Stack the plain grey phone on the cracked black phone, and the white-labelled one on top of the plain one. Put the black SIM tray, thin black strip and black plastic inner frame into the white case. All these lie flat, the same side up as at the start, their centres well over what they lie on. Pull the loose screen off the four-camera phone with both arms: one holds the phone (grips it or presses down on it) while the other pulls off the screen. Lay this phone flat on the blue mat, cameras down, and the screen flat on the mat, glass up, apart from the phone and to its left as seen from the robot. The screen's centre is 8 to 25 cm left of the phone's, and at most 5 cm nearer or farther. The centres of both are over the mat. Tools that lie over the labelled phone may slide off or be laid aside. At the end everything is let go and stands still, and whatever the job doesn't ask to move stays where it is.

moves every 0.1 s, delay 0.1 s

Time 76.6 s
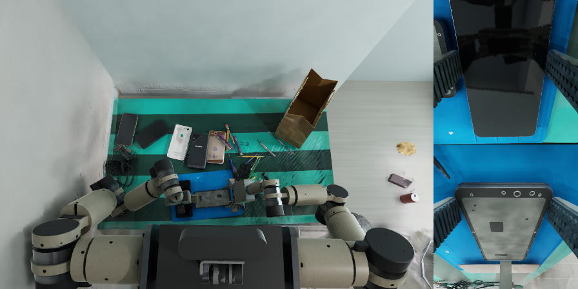C572 R512807285455589497509501400072e610754279 L469807280501600500401501489069e414760273

L500500500
L500501501
L499495500
L500493500
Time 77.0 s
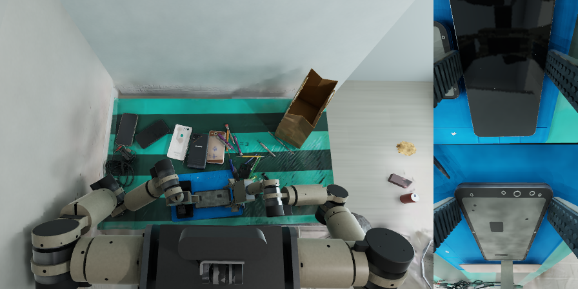C572 R512807285455589497509501400072e610754279 L470807279501600500401501489069e414759273

L500494501
L501498501
hold
hold
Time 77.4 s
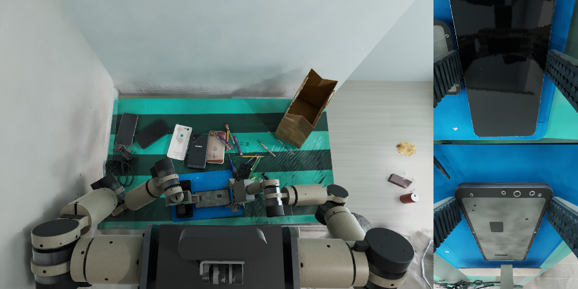C572 R512807285455589497509501400072e610754279 L470805280501600500401501489069e415759274

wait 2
L496501500
L493501499499501500490
L493502499
L495504500
L497506500e491497506
